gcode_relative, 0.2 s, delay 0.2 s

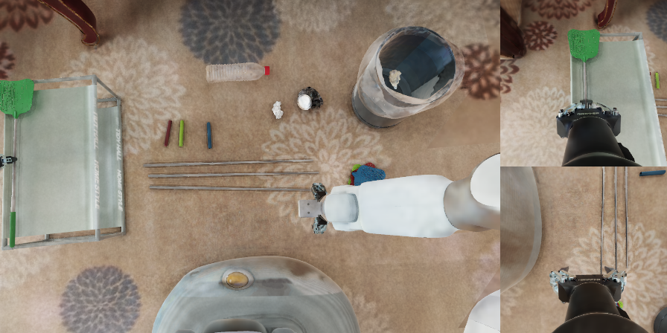R 308 -238 91, 1 5 -100, 100 -4 1, 100. L 477 602 217, 26 1 -96, 4 -100 0, 5. Camera 309 -32 1063, 14 -2 -99, -4 -100 1

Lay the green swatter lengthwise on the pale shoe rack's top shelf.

T1 G91 G1 X0.0 Y0.0 Z0.0 A0.0 B0.0 C0.0 S101.0
T2 G91 G1 X0.6 Y0.6 Z1.0 A0.0 B0.0 C0.0 S0.0
